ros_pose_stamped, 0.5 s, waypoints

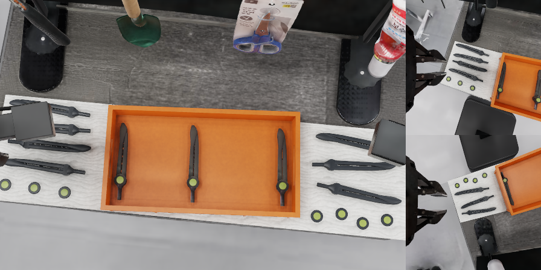R 435 -346 147, 10 -4 -99, 95 -28 11, 32. L 423 309 132, 9 3 -100, -96 -27 -10, 22. Camera 298 -21 950, 21 2 -98, 9 -100 0
right_pose: {position: {x: 0.4349, y: -0.3458, z: 0.1467}, orientation: {x: 0.799, y: 0.599, z: 0.031, w: 0.045}}
right_gripper: {position: 0.0324}
left_pose: {position: {x: 0.4234, y: 0.3092, z: 0.1320}, orientation: {x: -0.797, y: 0.602, z: -0.028, w: 0.039}}
left_gripper: {position: 0.0222}

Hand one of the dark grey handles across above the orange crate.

right_gripper: {position: 0.0314}
left_pose: {position: {x: 0.4531, y: 0.2276, z: 0.0632}, orientation: {x: -0.702, y: 0.712, z: -0.001, w: 0.002}}
left_gripper: {position: 0.0216}
